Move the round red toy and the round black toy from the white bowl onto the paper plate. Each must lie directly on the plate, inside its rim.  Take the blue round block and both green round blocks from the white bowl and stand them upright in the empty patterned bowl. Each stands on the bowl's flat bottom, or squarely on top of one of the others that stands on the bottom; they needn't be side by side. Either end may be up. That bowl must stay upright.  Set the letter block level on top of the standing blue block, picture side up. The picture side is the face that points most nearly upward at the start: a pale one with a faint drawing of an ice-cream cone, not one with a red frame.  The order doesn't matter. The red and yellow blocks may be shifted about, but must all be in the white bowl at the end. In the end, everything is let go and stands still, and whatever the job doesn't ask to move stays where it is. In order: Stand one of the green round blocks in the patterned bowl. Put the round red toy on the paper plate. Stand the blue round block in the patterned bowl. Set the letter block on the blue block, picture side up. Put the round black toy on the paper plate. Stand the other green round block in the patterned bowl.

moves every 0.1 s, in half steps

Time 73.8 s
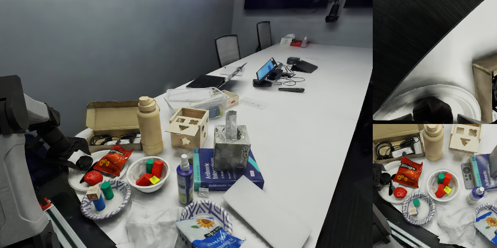C531 R393632394505596528520471594070

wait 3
R493474493
R487448489
R502412482502502502500
R516378484503504506500
R546356485506512517500
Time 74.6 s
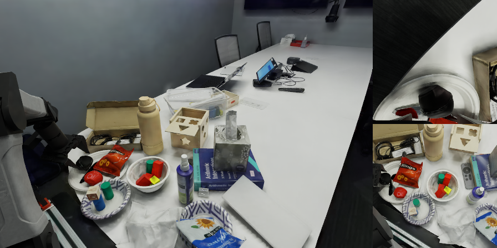C531 R394624391505596526520473594070

R570356489505516525500
R588386487501520526500
R584418483495516526500
R569440477493510525500
R534460480494502519500
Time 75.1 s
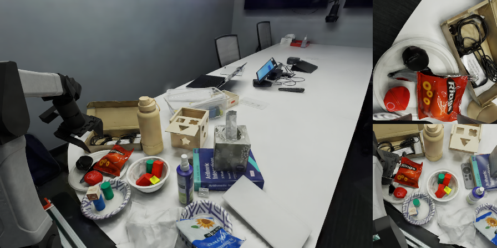C531 R413607391496596527539477589070

R534458482498504522500
R544454487499506524500
R561448491501510528500
R551452495504508521500
R547458493502508520500
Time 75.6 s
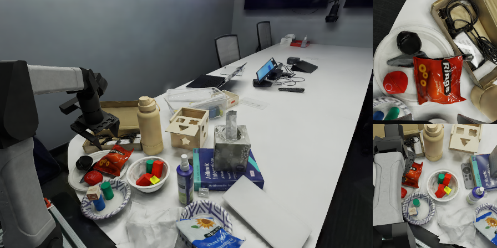C531 R426604389486596525550485586070

R545464489499506524500
R558466488499508528500
R577474490497512530500
R578486488493512529500
R568496487491510531500
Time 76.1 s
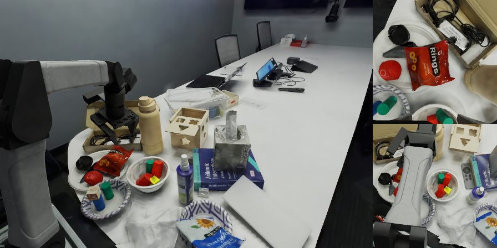C531 R440599388476593527560492580070

R534500488491502525500
R534498488491502525500
R543494489491504525500
R559492490491508527500
R548496487494506521500
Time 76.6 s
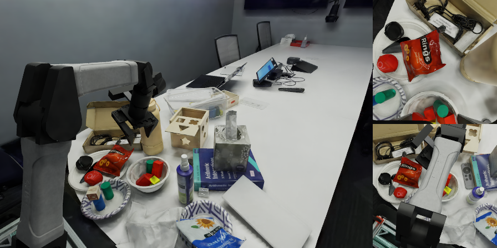C531 R456600388463590525566506574070

R546504483492506521500
R542512482489504523500
R547516491491504523500
R537514490492504517500
R511524487492502515500
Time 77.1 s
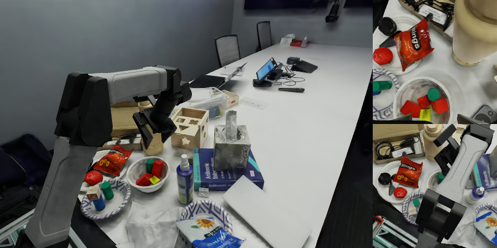C531 R468603385456586524570517569070

R487526495495500512500
R474530503497498512500
R475536505497500510500
R481534508499500508500
R487530511
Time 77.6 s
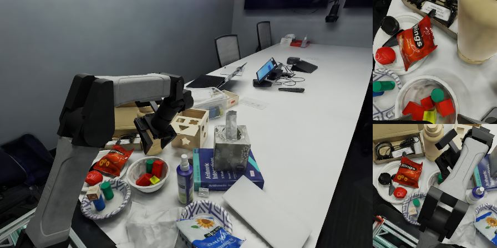C531 R466608384451585522569522569070

R489528511500502504500
R489526511
R487528509499502506500
R485526508497502506500
R487520509497502506500
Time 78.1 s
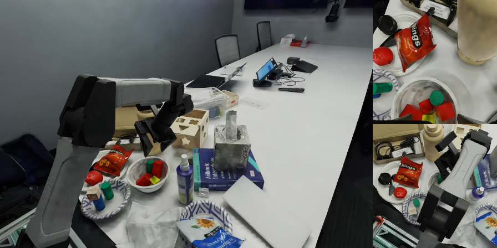C531 R466611384451584522569523568070

R489516509
R489512507
R489510505
R489508505
R489508505
R490508503
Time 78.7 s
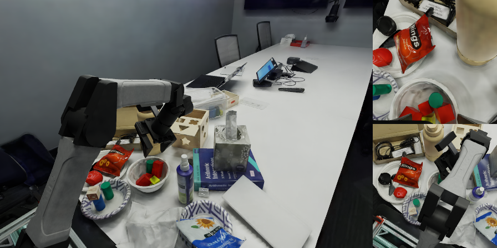C531 R465612385450584522569524568070

R492506503
R496502502
hold
hold
hold
R496518500504490502492
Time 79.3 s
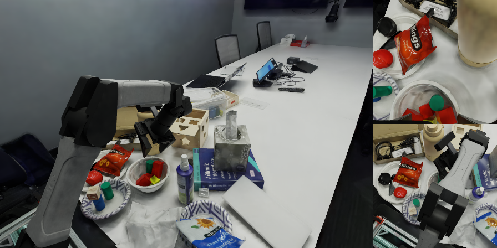C531 R464613385449583522569525568068

R492534501505480507492
R488544501505476507483
R490536501505478507487
R488524501506484503492
R490514503506488501507
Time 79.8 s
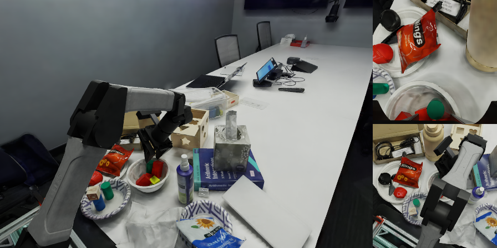C531 R462620385444581518562527574047

R490514503506492499495
R491514505506494499500
R493514505506494499500
R497510506506496497500
R499510506504496496500
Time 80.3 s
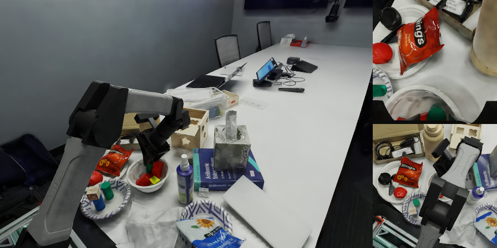C531 R460624385442580517560527576043

R500506504504496496500
R502500502502496496500
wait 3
R502498500502496496493
R502498500502496496493
R502498500502498496487
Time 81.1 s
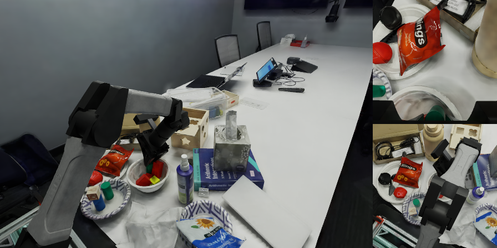C531 R460625386442580517559526576033

R502498498500498498487
R504496498500500498487
R506496501502500496487
R506496501502500496487
R506496501502500496493
